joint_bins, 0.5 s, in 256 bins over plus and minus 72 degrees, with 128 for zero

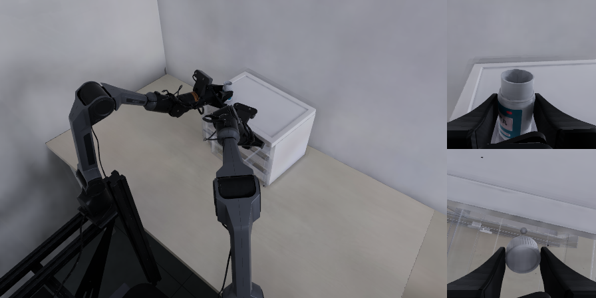R joints 38 117 -106 -23 61 46, 409 2 204, 52 2 -85, 10 -99 4, 35. L joints -17 102 -62 1 -25 0, 520 175 271, 96 -22 -17, -23 -97 0, 36. Camera -213 -412 951, 54 44 -72, 63 -77 0

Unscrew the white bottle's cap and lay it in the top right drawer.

128 129 129 128 126 128 39 128 128 128 128 128 128 40
